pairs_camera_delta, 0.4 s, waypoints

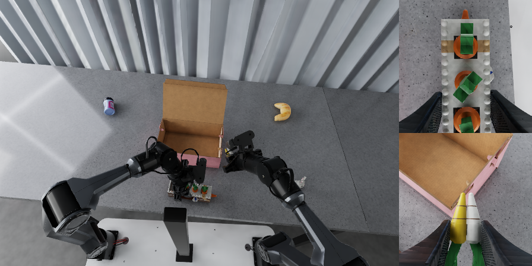R 117 86 783, -35 -4 94, 87 -38 31, 29. L -37 198 786, 31 59 75, -14 80 -58, 46. Camera 834, 3 -56 -83

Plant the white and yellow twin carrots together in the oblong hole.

R: position x=+0 y=-9 z=-3 rotation rx=+2.3 ry=-0.1 rz=+0.3 grip=-7 | L: position x=+2 y=-8 z=-9 rotation rx=+1.3 ry=+0.7 rz=-1.0 grip=-46
